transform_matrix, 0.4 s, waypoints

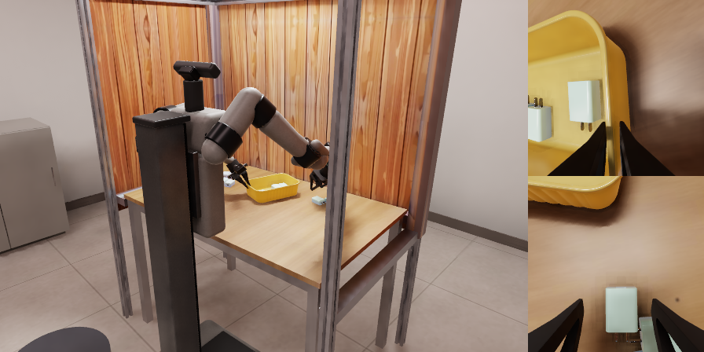R 586 -84 77, 10 50 -86, 98 -22 -2, 55. L 430 188 60, 23 -56 -80, -80 36 -48, 10. Camera -803 -944 719, 72 60 -34, 64 -77 0
right matrix: 0.197 0.976 0.095 0.586 0.839 -0.218 0.498 -0.084 0.507 -0.018 -0.862 0.077; gripper: 0.055
left matrix: -0.559 -0.797 0.229 0.430 -0.746 0.362 -0.559 0.188 0.362 -0.483 -0.797 0.060; gripper: 0.010

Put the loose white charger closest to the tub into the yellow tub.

right matrix: 0.182 0.979 0.094 0.591 0.840 -0.205 0.503 -0.081 0.511 -0.012 -0.859 0.081; gripper: 0.056
left matrix: -0.559 -0.797 0.230 0.430 -0.746 0.362 -0.559 0.188 0.362 -0.484 -0.796 0.060; gripper: 0.006
